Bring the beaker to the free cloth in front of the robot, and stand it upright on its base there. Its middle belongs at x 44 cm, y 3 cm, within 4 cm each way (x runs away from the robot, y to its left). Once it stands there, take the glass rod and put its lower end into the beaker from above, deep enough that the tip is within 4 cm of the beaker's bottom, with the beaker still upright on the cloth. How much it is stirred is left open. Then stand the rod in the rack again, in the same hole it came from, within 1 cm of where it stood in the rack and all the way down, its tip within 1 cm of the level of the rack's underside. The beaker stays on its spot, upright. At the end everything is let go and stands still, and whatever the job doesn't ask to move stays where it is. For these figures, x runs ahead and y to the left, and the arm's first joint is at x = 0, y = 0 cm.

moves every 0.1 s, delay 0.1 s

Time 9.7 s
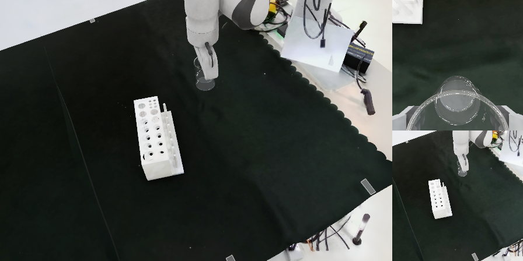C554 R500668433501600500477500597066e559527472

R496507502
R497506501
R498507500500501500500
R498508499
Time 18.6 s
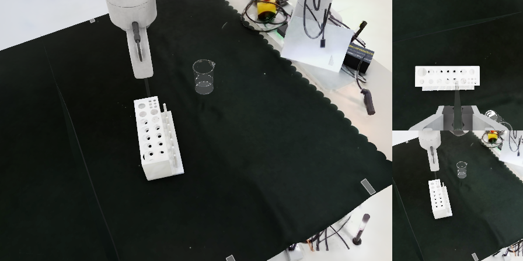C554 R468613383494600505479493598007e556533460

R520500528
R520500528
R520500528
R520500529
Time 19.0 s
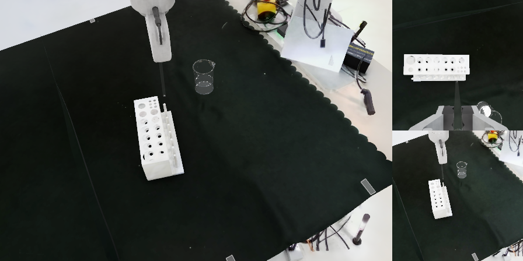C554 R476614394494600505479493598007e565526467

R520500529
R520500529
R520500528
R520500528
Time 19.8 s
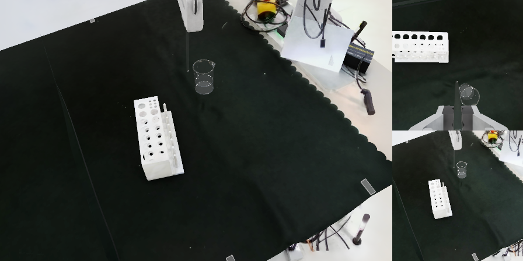C554 R492613418494600505479493598007e584518481

R520502528
R520503528
R515514522
R512523517
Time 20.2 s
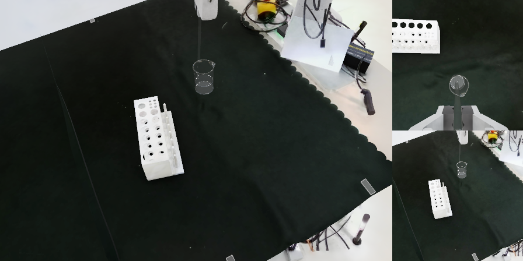C554 R500615429494600505479493598007e593517487

R505532508
R501534503
R498532500
R499527500
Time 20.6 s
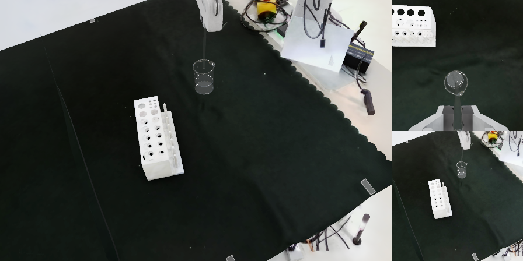C554 R502627432494600505479494598007e591517486

R499519501
R500515500
R500513500
R500512500
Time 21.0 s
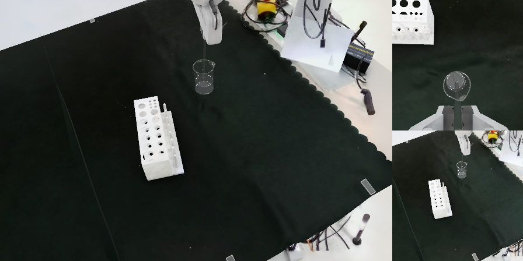C554 R502636432494600505479494598007e585517483

R499509501
R499508501
R500506501
R500506501
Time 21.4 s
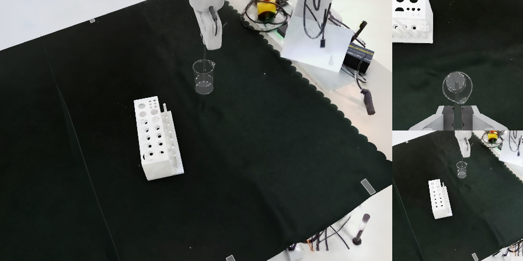C554 R502639432494600505479494598007e583518482

R500507501
R500507500
R500504500
hold
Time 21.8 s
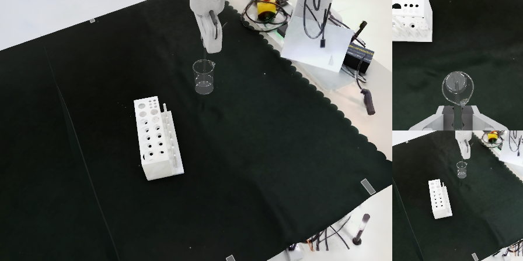C554 R502642432494600505479494598007e582518481

hold
hold
R500491501
R500484501
R500465501
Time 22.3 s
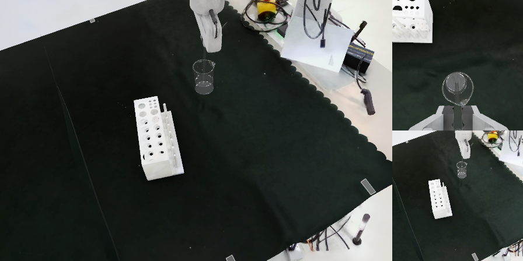C554 R502640432493600505479494598007e583518482

R501452500
R500446497
R500450495
R491469485
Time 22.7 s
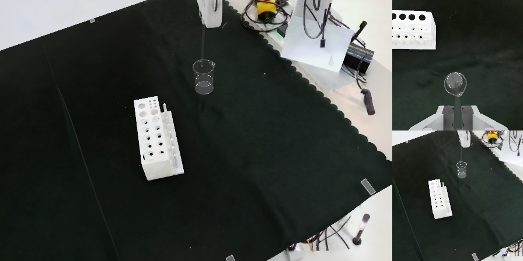C554 R501620432493600505479494598007e593517487

R485482477
R481496470
R480501470
R480500470
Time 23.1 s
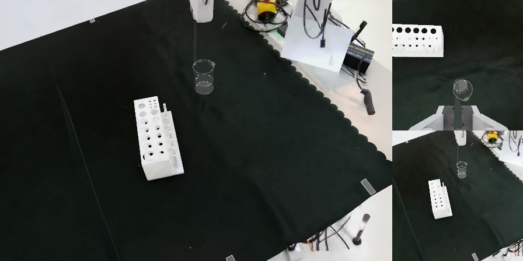C554 R495613423493600505479494598007e589517484

R480500471
R480500470
R480500471
R480500471
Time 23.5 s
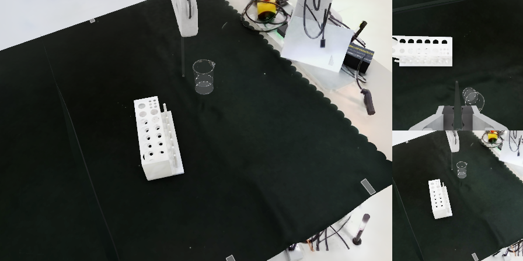C554 R487614411493600504479494598007e578519477

R480499471
R480500470
R480500470
R480500471
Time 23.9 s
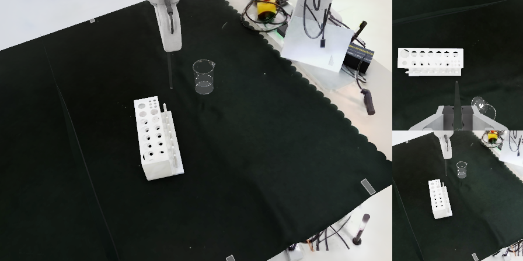C554 R479613399493600504479494598007e568523470

R480500471
R480500470
R480501470
R480500471
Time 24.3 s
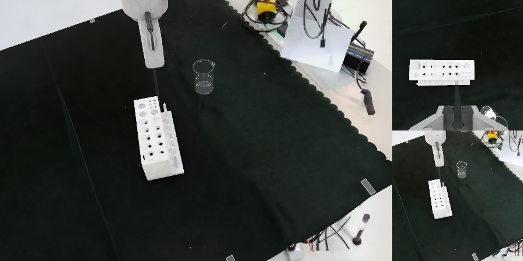C554 R470614387493600504479494598007e559530463

R480500471
R482507473
R484515475
R490527486
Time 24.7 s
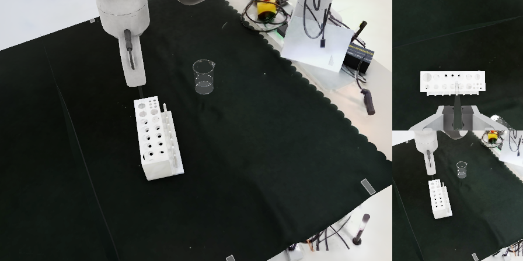C554 R463615375494600504479494598007e551538455

R496532495
R500534500
R501534499
R500520499
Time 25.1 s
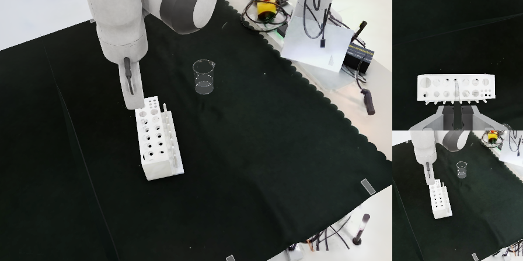C554 R461629373494600505479494598007e547544452

R500517499
R500516500
R501522499
R499516499
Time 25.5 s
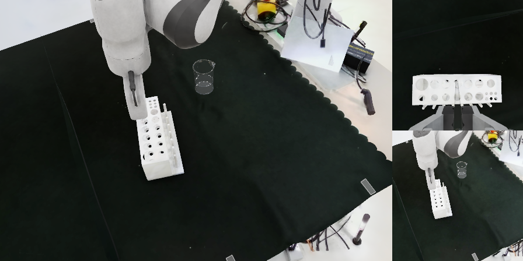C554 R461637373494600505479494598007e545546451

R500509499
R500508499
R500511499
R500511499
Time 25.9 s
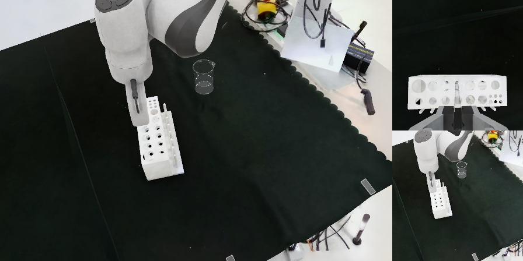C554 R461641373494600505479494598007e544548450

R500507500
R500507500
R500508500
R500508499
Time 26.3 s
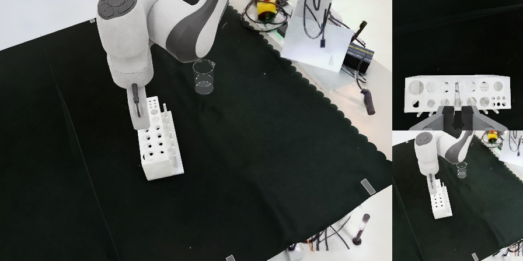C554 R461644373494600505479494598007e543549449

R500504499
hold
hold
hold
R500501499500500500519
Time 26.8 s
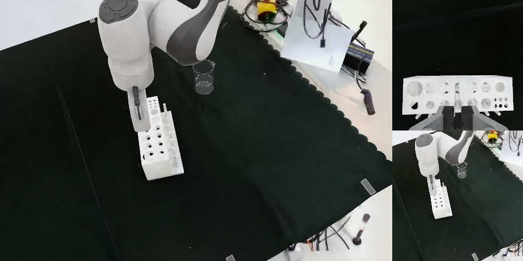C554 R461645373494600505479494598007e543549449

R500501500500500500519
R500501500500500500512
hold
hold
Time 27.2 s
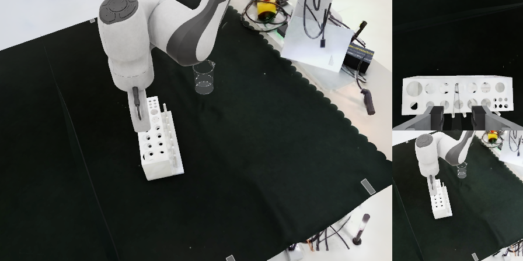C554 R461646373494600505479494598026e543549449

hold
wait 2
R507499501
R513499502
R523496505500500500507
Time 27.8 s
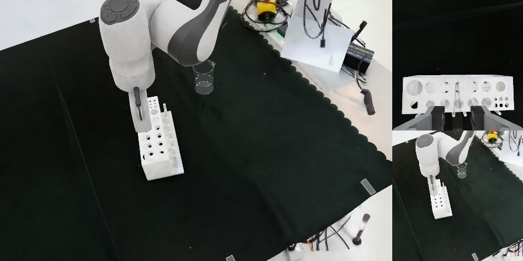C554 R463646373494600505479494598026e545547449

R529494507499500500507
R529492508498500500509
R524492506497500500505
R518493505
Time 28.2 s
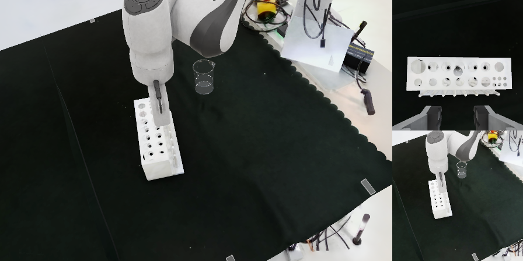C554 R474643376494600503479496598035e550541452

R510497503
R508497503499500499500
R508497502
R510496503498500499500
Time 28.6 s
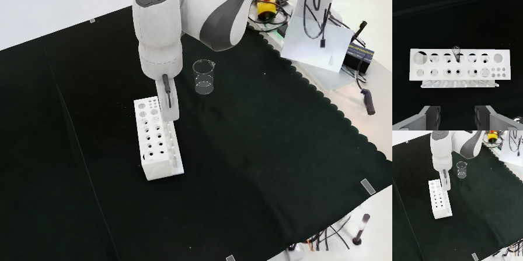C554 R477642376495600502479497598035e553538454

R509496502
R508497502
R506498502
R506497502499500500505
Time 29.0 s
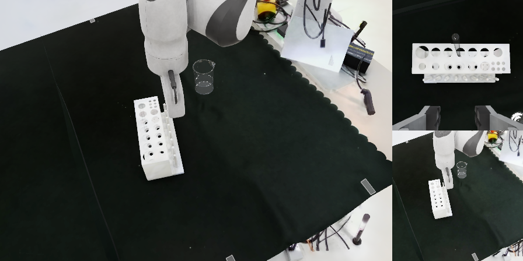C554 R480641377495600500479499598035e554536456

R506498502499500500505
R506498501
R503499501
hold
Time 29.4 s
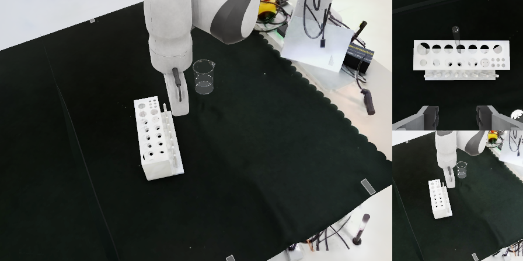C554 R482640377495600499479500598038e556534456

hold
hold
hold
hold
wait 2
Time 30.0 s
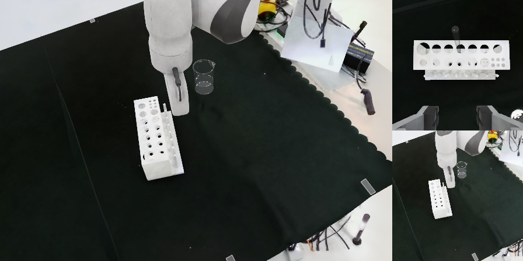C554 R482640378495600499479500598038e556534457

hold
hold
hold
hold
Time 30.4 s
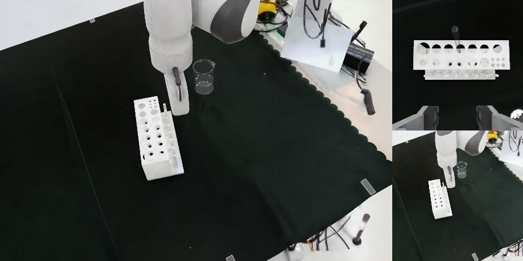C554 R482640378495600499479500598038e556534457

hold
hold
hold
hold
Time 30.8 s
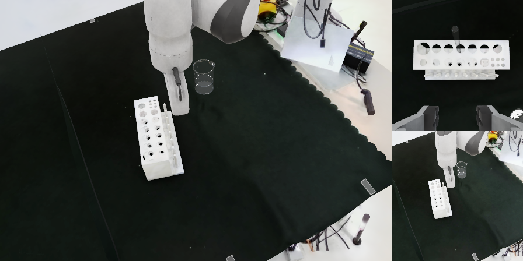C554 R482640378495600499479500598038e556534457

done
